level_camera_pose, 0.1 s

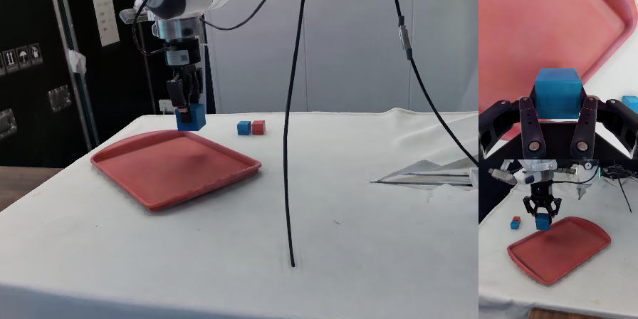R -135 283 977, -1 100 0, 29 0 96, 51. Camera 382, -4 38 93, 100 10 0
R466571494499600500529500596051

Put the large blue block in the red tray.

R455572484500600500529500596011
